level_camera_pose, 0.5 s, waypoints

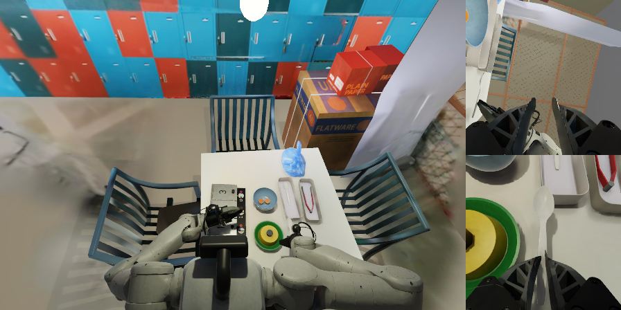R 316 1149 409, 7 86 51, 100 -9 2, 11. L 58 1017 485, 95 -16 26, -21 -96 19, 24. Camera 1219, 2 78 62, 100 -2 0
R579787352507586551600491502011 L514754371595484526479404519024

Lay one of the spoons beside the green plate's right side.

R578796349506586550600492502000 L514754371595484526479404519025
